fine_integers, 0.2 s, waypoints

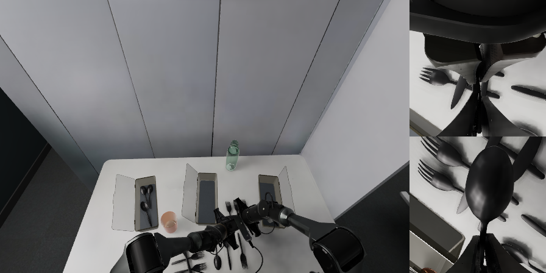R 263 -137 83, 19 33 -92, -81 -47 -34, 4. L 245 -100 86, 45 -46 -77, -86 -45 -24, 0. Camera -62 36 976, 68 -4 -73, -5 -100 1
26268,-13705,8317,-24041,13310,-65,425,24510,-9995,8562,23558,-15681,10117,0

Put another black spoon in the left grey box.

26195,-13678,8273,-24024,13455,-168,0,24548,-10010,8505,23611,-15655,10155,2600
